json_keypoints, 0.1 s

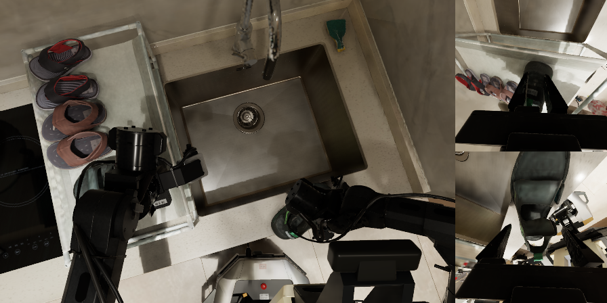R 241 -24 278, -3 7 -100, -73 -68 -3, 94. L 348 315 450, 30 1 -95, -92 -27 -29, 27. Camera 295 194 1054, 14 -3 -99, -2 -100 3
{"right": {"points": [244.5, -33.0, 397.3, 282.8, 14.2, 279.3, 199.3, -63.1, 276.1]}, "left": {"points": [311.2, 313.7, 564.4, 326.1, 308.7, 443.2, 368.9, 321.3, 456.9]}}

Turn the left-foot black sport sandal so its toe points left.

{"right": {"points": [245.2, -34.0, 387.4, 282.4, 13.6, 268.9, 198.4, -64.4, 266.7]}, "left": {"points": [308.1, 320.8, 565.5, 322.8, 317.9, 444.2, 364.7, 330.4, 457.6]}}
